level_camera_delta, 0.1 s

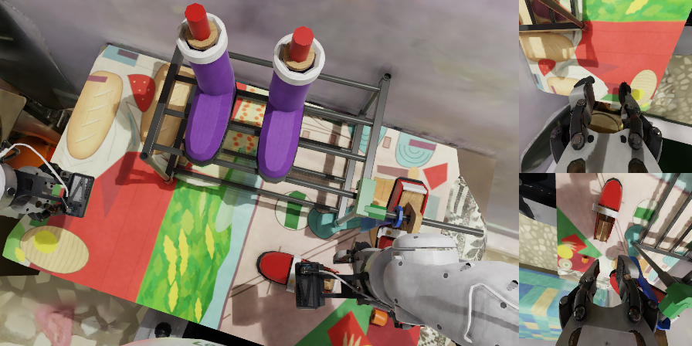R 154 766 -4, -20 98 3, -3 -3 100, 30. L -353 790 136, 34 94 8, -22 16 -96, 39. Camera 960, 0 98 22, 100 0 0

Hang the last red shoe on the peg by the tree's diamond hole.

R490517492498513503501 L500500500500500500501
